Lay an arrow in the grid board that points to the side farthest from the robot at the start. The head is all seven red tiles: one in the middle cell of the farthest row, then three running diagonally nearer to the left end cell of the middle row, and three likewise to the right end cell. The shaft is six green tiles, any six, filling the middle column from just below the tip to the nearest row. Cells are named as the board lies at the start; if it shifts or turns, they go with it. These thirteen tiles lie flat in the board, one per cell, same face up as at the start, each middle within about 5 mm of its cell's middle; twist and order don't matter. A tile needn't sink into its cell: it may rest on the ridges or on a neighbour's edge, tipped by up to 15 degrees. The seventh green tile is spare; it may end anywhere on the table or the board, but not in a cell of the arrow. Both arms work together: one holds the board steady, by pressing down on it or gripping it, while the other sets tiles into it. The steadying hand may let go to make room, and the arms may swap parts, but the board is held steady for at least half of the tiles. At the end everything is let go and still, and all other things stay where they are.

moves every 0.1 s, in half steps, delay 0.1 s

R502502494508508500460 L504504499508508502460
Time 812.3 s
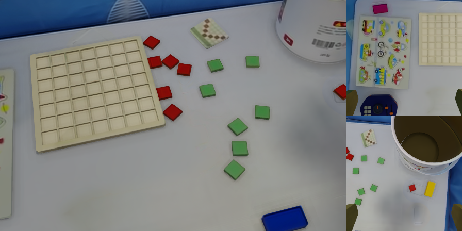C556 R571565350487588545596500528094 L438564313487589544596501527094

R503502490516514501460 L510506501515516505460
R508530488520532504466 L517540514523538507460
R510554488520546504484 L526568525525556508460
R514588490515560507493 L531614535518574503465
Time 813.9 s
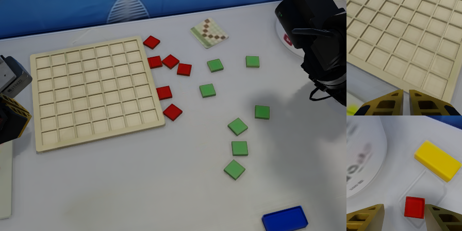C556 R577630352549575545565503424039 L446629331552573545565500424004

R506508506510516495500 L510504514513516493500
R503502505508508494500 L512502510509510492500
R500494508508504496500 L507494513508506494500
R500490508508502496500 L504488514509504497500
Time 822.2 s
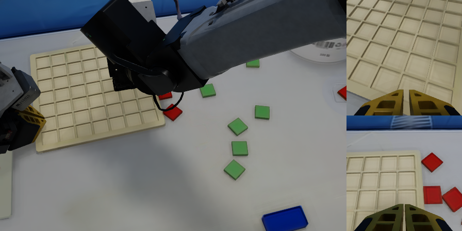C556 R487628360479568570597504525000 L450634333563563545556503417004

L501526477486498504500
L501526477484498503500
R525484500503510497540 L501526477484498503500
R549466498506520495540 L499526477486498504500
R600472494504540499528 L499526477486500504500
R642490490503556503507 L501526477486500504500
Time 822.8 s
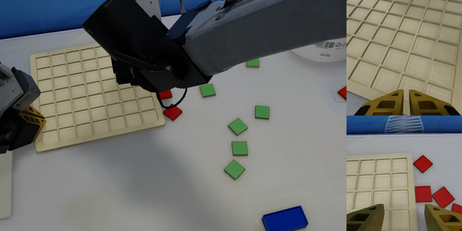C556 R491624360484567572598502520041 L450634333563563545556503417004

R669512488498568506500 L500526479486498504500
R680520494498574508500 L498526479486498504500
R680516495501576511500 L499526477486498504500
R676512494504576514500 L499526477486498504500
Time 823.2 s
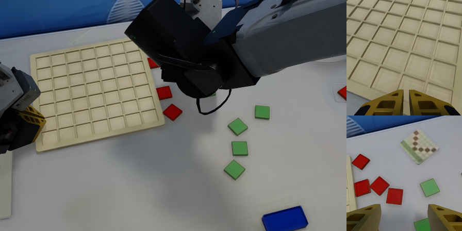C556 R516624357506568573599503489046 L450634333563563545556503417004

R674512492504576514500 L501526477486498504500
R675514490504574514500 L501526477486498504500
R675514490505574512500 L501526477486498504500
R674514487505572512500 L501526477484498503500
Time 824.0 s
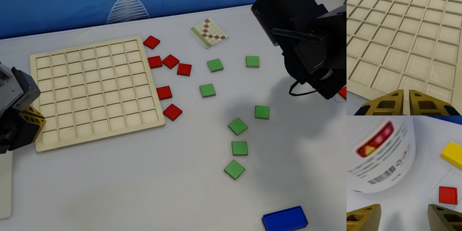C556 R570624356547568556565517425046 L450634333563563545556503417004

R553564472476518488500 L501526477486498504500
R534562473476510488500 L501526477486498504500
R519542479483506493500 L501526477486498504500
R516532482487504494500 L501526477484498503500
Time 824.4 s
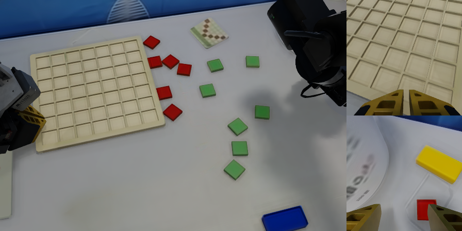C556 R577630354554570547558510419046 L450634333563563545556503417004

R516526484489504495500 L501526477484498503500
R516526484489504495500 L501526477486498504500
R516526484489504495500 L498526479486498504500
R516526484489504495500 L501526477486498504500
R513520485493504496500 L501526477486498504500
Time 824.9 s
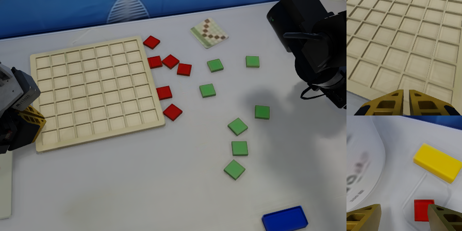C556 R578631354555570545557508418046 L450634333563563545556503417004

R507512492 L501526477486498504500
R504504495 L501526477486498504500
L501526477484498503500
L501526475484498503500
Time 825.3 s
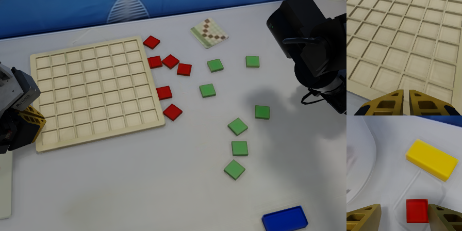C556 R579633352556571543556505417046 L450634333563563545556503417004

L499526477486498504500
R510502495 L498526479486498504500
R519504491498498499500 L501526477486498504500
R518508491494496498500 L501526477486498504500
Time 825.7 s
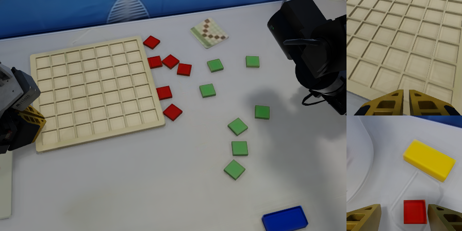C556 R580634351557571542555504417046 L450634333563563545556503417004

R506506495494494498500 L501526477486498504500
R498510499494494498500 L501526477484498503500
R497518497490496497500 L501526477484498503500
R499516497492496498500 L499526477486498504500
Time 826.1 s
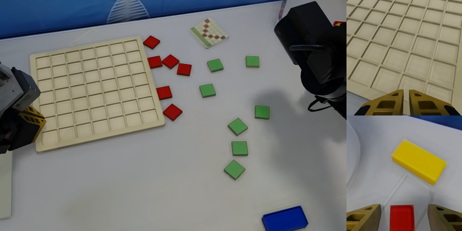C556 R583636350559571539555501417046 L450634333563563545556503417004

R496508501494496498500 L499526477486500504500
R494508500495496503500 L499526477486498504500
R494508500495496503500 L500526479486498504500
R492508500495496503500 L501526477486498504500
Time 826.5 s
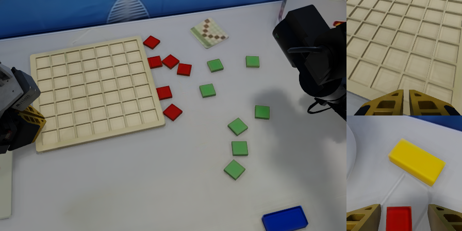C556 R583637350560570539555499417046 L450634333563563545556503417004

R492508500495496503500 L499526477486498504500
R492508500495496503500 L501526477486498504500
R494508500495496503500 L501526477486498504500
R494508500495496503460 L501526477484498503500
R494508500495496503460 L501526477484498503500
R492508500494498505478 L498526479486498504500
R492508498496498505478 L499526477486498504500
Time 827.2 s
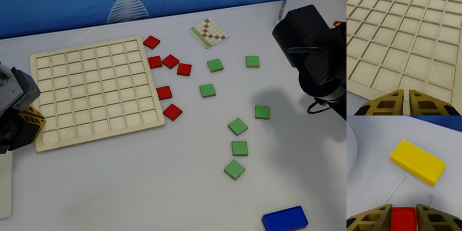C556 R583637350560570539556498417023 L450634333563563545556503417004

R492508500496498505478 L498526479486498504500
R488466517515500511490 L501526477486498504500
R485426533533502515490 L501526477486498504500
R454402546542492519490 L501526477486498504500
R427390553546482521490 L501526477484498503500
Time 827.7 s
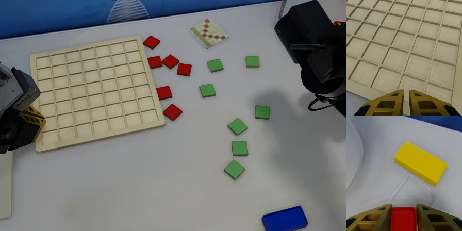C556 R582633351557570543556505417023 L450634333563563545556503417004

R378424541527464513490 L501526477484498503500
R342458530513448504490 L498526479486498504500
R321474523506440500490 L498526479486498504500
R319478521505438497490 L501526477486498504500
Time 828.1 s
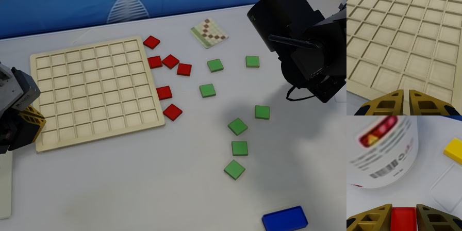C556 R566625356544567559569517430023 L450634333563563545556503417004

R318470525507438498490 L501526477486498504500
R319468523507436498490 L499526477486498504500
R320470519506434495490 L501526477484498503500
R321470515505434491490 L501526477486498504500
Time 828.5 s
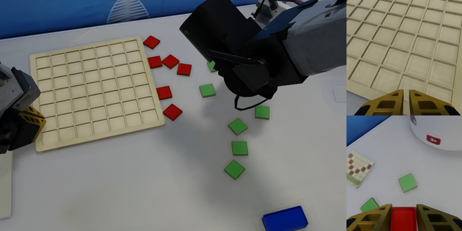C556 R533625359519567572591515461023 L450634333563563545556503417004

R319470515505432491490 L498526479486498504500
R317470516507430492490 L501526477486498504500
R330470514507432492490 L501526477486498504500
R340472509507436492490 L501526477484498503500
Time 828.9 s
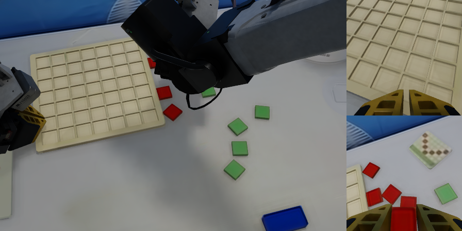C556 R505624361496566575599512495023 L450634333563563545556503417004

R375476505504448493490 L501526477484498503500
R403480501504460495490 L498526479486498504500
R454512492499476489490 L498526479486498504500
R488542484496486486490 L499526477486498504500
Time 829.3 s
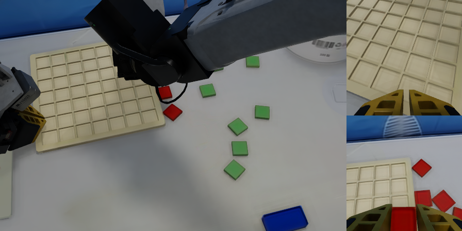C556 R489625362482568571598506520023 L450634333563563545556503417004

R497532484497492491490 L501526477486498504500
R495514488499496496490 L501526477486498504500
R490494493 L501526477486498504500
R490490493 L501526477484498503500
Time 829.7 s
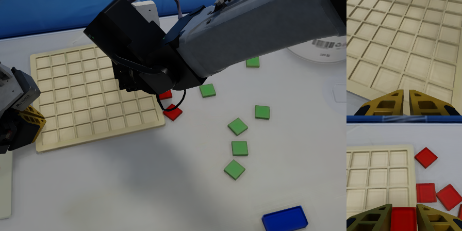C556 R489631361483571568597501523023 L450634333563563545556503417004

R490490493 L501526477484498503500
R490490493 L499526477486498504500
R491490495 L498526479486498504500
R496490501 L500526479486498504500
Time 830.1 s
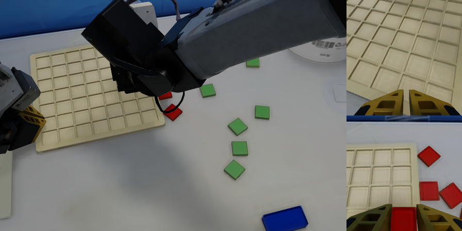C556 R488631360482571568597501524023 L450634333563563545556503417004

R499492504 L501526477486498504500
R499492504 L499526477486498504500
R499492504 L501526477484498503500
R499492504 L501526477486498504500
R499492502 L498526479486498504500
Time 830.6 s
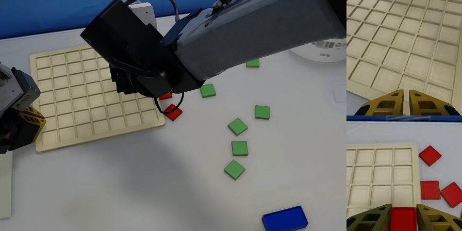C556 R488631360483571568597501524023 L450634333563563545556503417004

R499492502 L501526477486498504500
R497494501 L501526477486498504500
R497494501 L501526477484498503500
R497494501 L501526477484498503500
R497494501 L498526479486498504500
R497494501 L498526479486498504500
R497494501 L500526479486500504500
R497494501 L501526477486498504500
R497494501 L498526479486498504500
R497496501 L501526477486498504500
R497496501 L498526479486498504500
R497496501 L501526477484498503500
R497510497498498499504 L501526477486498504500
R495522494497498497500 L498526479486498504500
R497526495497498495500 L501526477486498504500
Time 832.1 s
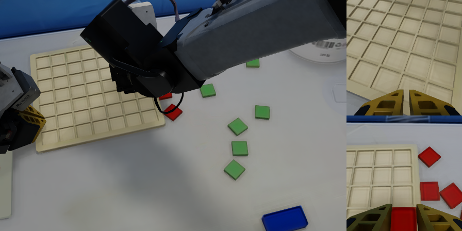C556 R488631360483570569597501524023 L450634333563563545556503417004

R497530495495498494500 L501526477486498504500
R501530496495498494500 L501526477484498503500
R501530496495498494500 L501526477484498503500
R501532496495498494500 L499526477486498504500
R501532496495498494500 L499526477486498504500
R503532497495498494500 L500526479486498504500
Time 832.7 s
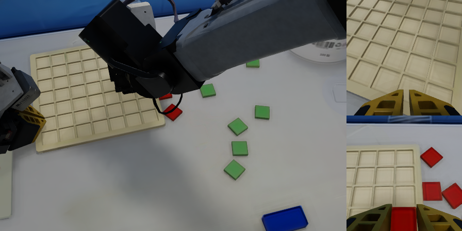C556 R488631360482570569597501524023 L450634333563563545556503417004

R503526497495498494500 L501526477486498504500
R501516496 L499526477486498504500
R501508498 L501526477484498503500
R501504498 L501526477484498503500
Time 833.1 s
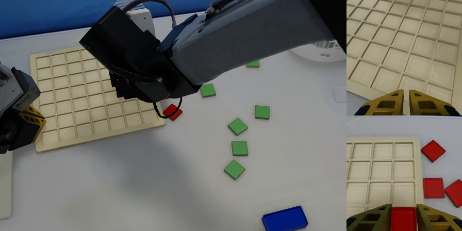C556 R488634359483572568597499525023 L450634333563563545556503417004

L498526479486498504500
L498526479486498504500
R500502500500500500514 L498526479486498504500
R500502500500502500511 L498526479486498504500
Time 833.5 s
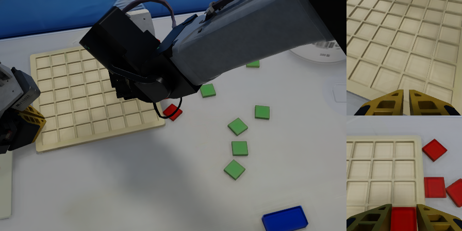C556 R488634359483572567597499525025 L450634333563563545556503417004

R502502501500502500506 L498526479486498504500
L501526477486498504500
L501526477486498504500
L501526477484498503500
R494460505506500508500 L501526477484498503500
R489420507510500516500 L498526479486498504500
R510416501507504517509 L498526479486498504500
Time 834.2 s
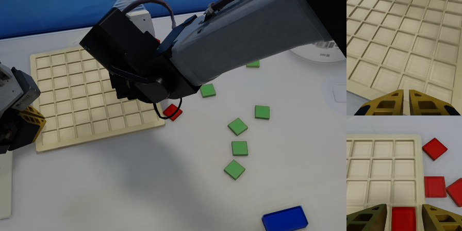C556 R488634359483572567597499525034 L450634333563563545556503417004

R532416493505508516509 L499526477486498504500
R579444476498518514500 L501526477486498504500
R623478461487524507500 L500526479486498504500
R646496456484530505500 L499526477484498503500
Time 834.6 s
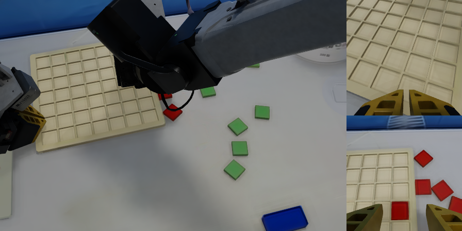C556 R493625356481570569597504522043 L450634333563563545556503417004

R649492461484532510500 L501526477484498503500
R644488461485534514500 L498526479486498504500
R643492459484532516500 L498526479486498504500
R632496462487530515500 L501526477486498504500
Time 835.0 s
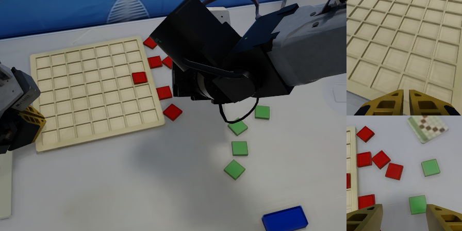C556 R517625349491576564600506507043 L450634333563563545556503417004

R621500460487526515500 L501526477486498504500
R595526465484520503500 L499526477484498503500
R575552467478516495500 L501526477484498503500
R548556473480508492500 L498526479486498504500
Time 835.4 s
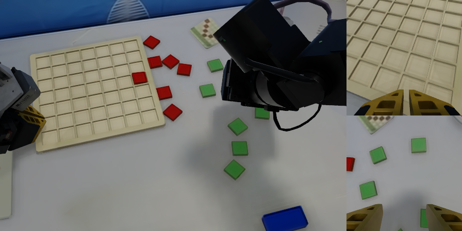C556 R535626344497580560599509493043 L450634333563563545556503417004

R534550477482506490500 L498526479486498504500
R522532484489504495500 L501526477486498504500
R519520487493504496500 L501526477486498504500
R518514489494504498500 L499526477484498503500
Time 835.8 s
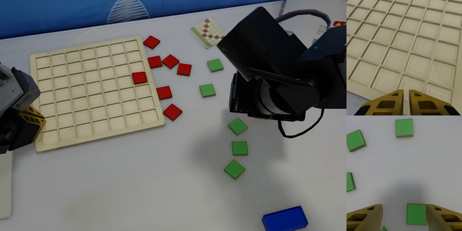C556 R538631342501584554599505491043 L450634333563563545556503417004

R518512491494504498500 L501526477484498503500
R518512491494504498500 L498526479486498504500
R518512491 L498526479486498504500
R515510492 L498526479486498504500
R510506495 L498526479486498504500
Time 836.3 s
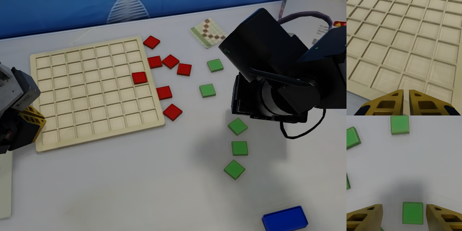C556 R540632342502585553599504490043 L450634333563563545556503417004

R505502497 L499526477486498504500
L501526477486498504500
L501526477486498504500
R499496502 L499526477486498504500
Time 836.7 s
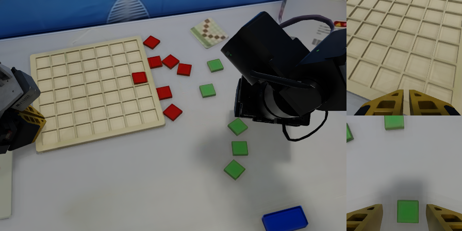C556 R541633341503586552599504489043 L450634333563563545556503417004

R499496502 L501526477484498503500
R497496501 L501526477484498503500
R497496501 L498526479486498504500
R497496501 L499526477486498504500
R497496501 L501526477486498504500
R497496501 L500526479486498504500
L501526477484498503500
L501526477484498503500
L498526479486498504500
R497504503499500497500 L498526479486498504500
R494510506497502495500 L498526479486500504500
R500522500494502492500 L498526479486498504500
R508532496491502489500 L498526479486498504500
R507522498494502492500 L498526479486498504500
R504512501497500495500 L501526477486498504500
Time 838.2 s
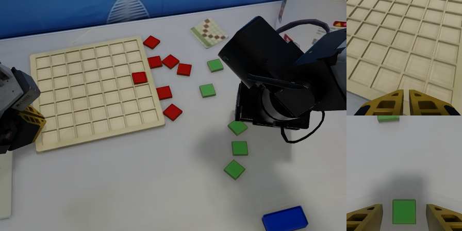C556 R542636340506587549599500488043 L450634333563563545556503417004

R501506503 L501526477486498504500
R500506500 L499526477484498503500
R500506500 L501526477484498503500
R502506501 L498526479486498504500
R501506503 L498526479486498504500
R499504502 L500526479486498504500
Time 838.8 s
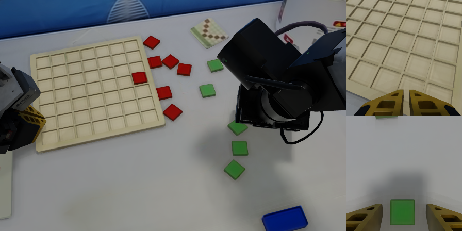C556 R542637340506588548599499488043 L450634333563563545556503417004

L500526479486498504500
L499526477486498504500
L499526477484498503500
R499500502501500498460 L501526477486498504500
R499502502501500498460 L500526479486498504500
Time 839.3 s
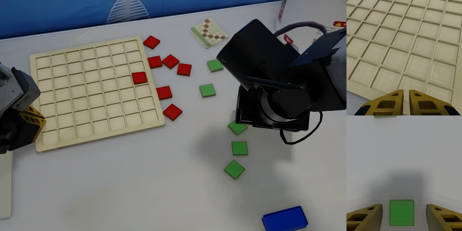C556 R542637340507588548599499488033 L450634333563563545556503417004

R502502501501500498479 L499526477484498503500
R503502499500500500478 L501526477484498503500
R501502498498500499478 L498526479486498504500
R486456510510500514490 L498526479486498504500
R471412525525500529490 L498526479486498504500
R442396538528496532490 L498526479486498504500
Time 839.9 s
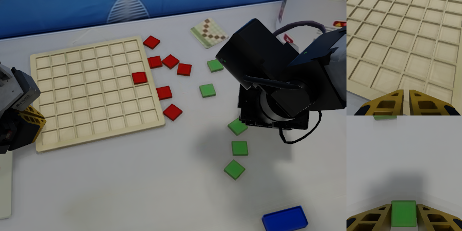C556 R542635341506587550599500487023 L450634333563563545556503417004

R417404545523492528490 L501526477486498504500
R381438546510486516490 L501526477486498504500
R357464541502480507490 L499526477484498503500
R345480539498478499490 L501526477484498503500
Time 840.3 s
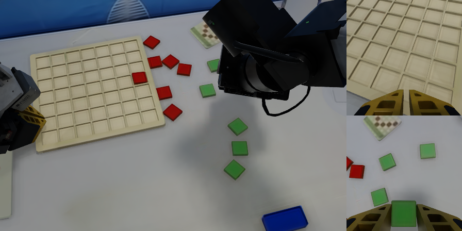C556 R531623348495581559599513491023 L450634333563563545556503417004

R345484539498478499490 L498526479486498504500
R344482543500478500490 L498526479486498504500
R345482541500478500490 L499526477486498504500
R347484540500476500490 L498526479486498504500
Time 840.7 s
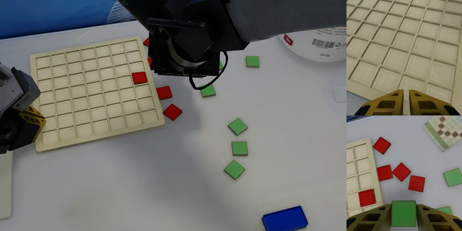C556 R505622356491582556599510502023 L450634333563563545556503417004

R350484539500474500490 L500526479486498504500
R360486534500474500490 L501526477486498504500
R367486530500476500490 L499526477484498503500
R387488521500478500490 L499526477484498503500
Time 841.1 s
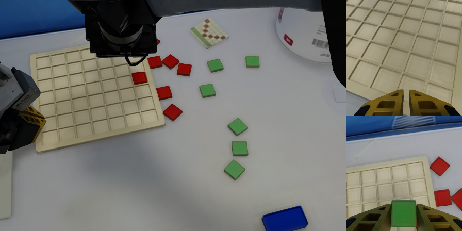C556 R479622365487583555599507514023 L450634333563563545556503417004

R400488517499480502490 L498526479486498504500
R428488509499484502490 L498526479486498504500
R444490504499486504490 L501526477486498504500
R476528488493490496490 L498526479486498504500
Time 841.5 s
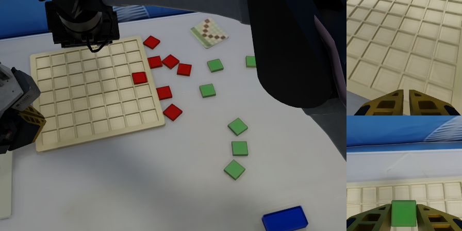C556 R465621370484582554598506521023 L450634333563563545556503417004

R499566477488492486490 L501526477484498503500
R503562476487494488490 L499526477486498504500
R498542479490494493490 L498526479486498504500
R493516481494494498490 L499526477486498504500
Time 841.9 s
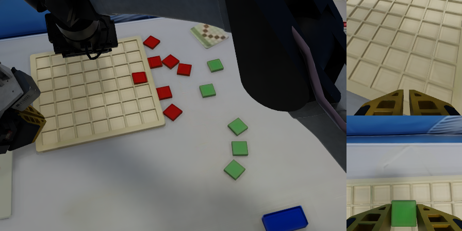C556 R465627369487585551598502522023 L450634333563563545556503417004

R493504483496494499490 L501526477486498504500
R493504483496494499490 L501526477486498504500
R495504484496494499490 L501526477484498503500
R494504486 L501526477484498503500
R497504491 L498526479486498504500
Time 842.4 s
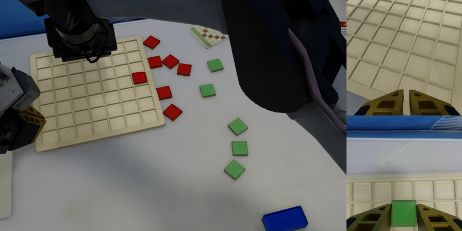C556 R465629368487586550597501524023 L450634333564563545556503417004

R502502494 L499526477486498506500
L498526479486498506500
L501526477486498504500
L501526477486498504500
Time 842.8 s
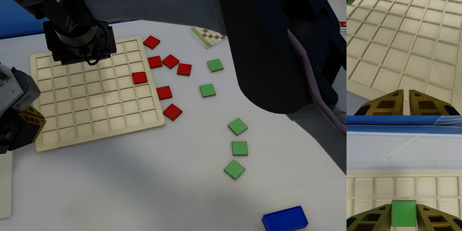C556 R464630367487586549597501525023 L450634333564563545556503417004

L501526477484500503500
L501526477484498503500
R499496502 L498526479486498506500
R499496502 L498526479486498504500
R499494502 L499526477486498504500
R499496502 L499526477486498504500
R499496502 L501526477486498504500
R499496502 L501526477486498506500
R499496502 L499526477484498503500
R499496502 L501526477484498503500
R499496502 L498526479486500506500
R499496502 L498526479486498506500
R499496502 L498526479486498504500
R499514497499500497504 L499526477486498504500
R499532496497500495500 L498526479486498506500
R502536494497500495500 L501526477486498504500
R502538494495500494500 L499526477486498504500
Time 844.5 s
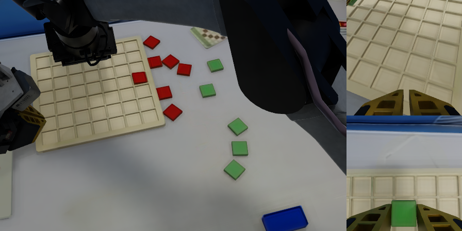C556 R465630367487586549597501525023 L450634333564563545556503417004

R502538494495500494500 L499526477484498503500
R502538494495500494500 L501526477484498503500
R502536494497500495500 L500526479486498506500
R500534494 L498526479486498506500
R502534494497500495500 L499526477486498504500
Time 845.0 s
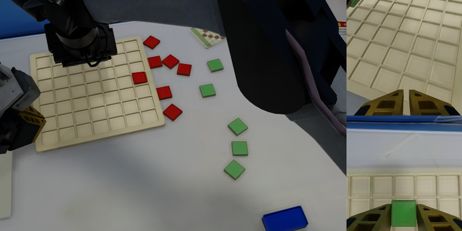C556 R465631367487587548597500525023 L450634333564563545556503417004

R502530494 L501526477484498503500
R501520496 L499526477486498506500
R501508498 L498526479486498506500
L499526477486500506500
